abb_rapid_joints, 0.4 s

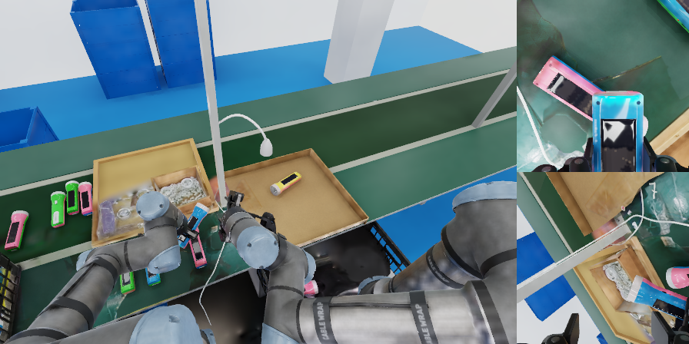R joints -11 -82 -130 -21 47 -197, 403 94 287, 76 29 -58, -65 29 -70, 66. L joints -75 -79 -140 -34 81 -135, 428 242 121, 32 -7 -94, 50 86 10, 41. Camera -98 24 962, 70 -4 -72, -4 -100 1
T_ROB_R: MoveAbsJ [-11.4,-82.3,-130.1,-20.7,46.8,-197.1], vmax, fine, tool0;
T_ROB_R: g_MoveTo 66.3;
T_ROB_L: MoveAbsJ [-74.6,-78.7,-140.1,-33.9,81.1,-135.4], vmax, fine, tool0;
T_ROB_L: g_MoveTo 41.1;

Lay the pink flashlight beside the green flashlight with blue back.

T_ROB_R: g_MoveTo 65.9;
T_ROB_L: MoveAbsJ [-72.1,-83.2,-141.3,-37.1,86.8,-165.7], vmax, fine, tool0;
T_ROB_L: g_MoveTo 1.3;
